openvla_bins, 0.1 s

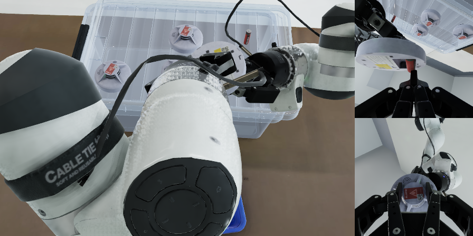R 67 -62 563, -75 21 -63, 59 63 -50, 45. L 21 -84 519, 6 -41 91, -92 34 21, 0. Camera 910, -1 -50 -87

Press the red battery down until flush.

127 128 127 129 127 128 15 128 128 128 128 128 128 1
